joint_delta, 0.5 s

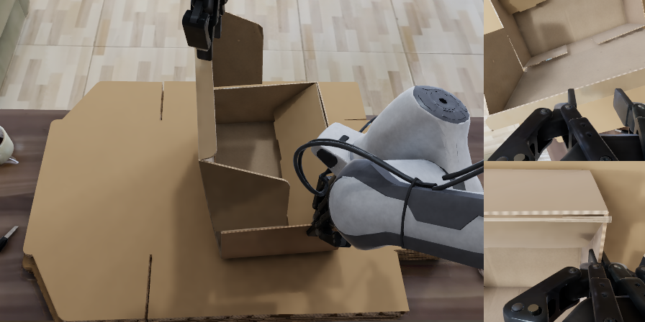R joints 46 -28 -37 -163 -1 143 -83, 339 -185 158, -3 26 -96, -100 -8 0, 3. L joints 12 7 -47 -89 6 94 -112, 498 -4 432, -1 0 -100, -97 25 1, 44. Camera -5 -22 899, 55 -4 -84, -1 -100 5

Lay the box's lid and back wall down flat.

R501508525499510516549497 L464533502453524570458500
